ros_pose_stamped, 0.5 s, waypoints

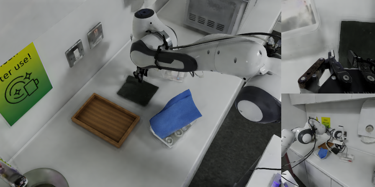R 746 -96 31, 0 1 -100, -15 99 1, 40. Camera 293 520 940, 36 -47 -80, -80 -60 0
pose: {position: {x: 0.7458, y: -0.0962, z: 0.0307}, orientation: {x: 0.076, y: -0.997, z: -0.003, w: 0.001}}
gripper: {position: 0.0400}

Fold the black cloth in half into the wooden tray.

pose: {position: {x: 0.7423, y: -0.0944, z: 0.0124}, orientation: {x: 0.068, y: -0.998, z: 0.000, w: 0.003}}
gripper: {position: 0.0396}
